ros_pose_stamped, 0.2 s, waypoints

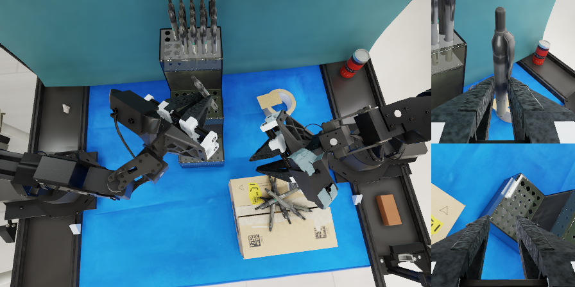R -59 -77 316, -5 71 -70, 76 48 43, 22. L 59 16 389, 72 -68 -14, -65 -73 20, 9. Camera -146 18 779, 29 -3 -96, -11 -99 0
right_pose: {position: {x: -0.0590, y: -0.0768, z: 0.3159}, orientation: {x: -0.380, y: -0.840, z: -0.341, w: 0.182}}
right_gripper: {position: 0.0217}
left_pose: {position: {x: 0.0594, y: 0.0156, z: 0.3892}, orientation: {x: 0.727, y: -0.204, z: 0.582, w: 0.303}}
left_gripper: {position: 0.0089}

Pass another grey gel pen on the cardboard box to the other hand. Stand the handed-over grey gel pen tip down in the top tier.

right_pose: {position: {x: -0.0836, y: -0.0907, z: 0.2867}, orientation: {x: -0.247, y: -0.913, z: -0.306, w: 0.110}}
right_gripper: {position: 0.0230}
left_pose: {position: {x: 0.0893, y: 0.0294, z: 0.3980}, orientation: {x: 0.744, y: -0.216, z: 0.570, w: 0.273}}
left_gripper: {position: 0.0000}
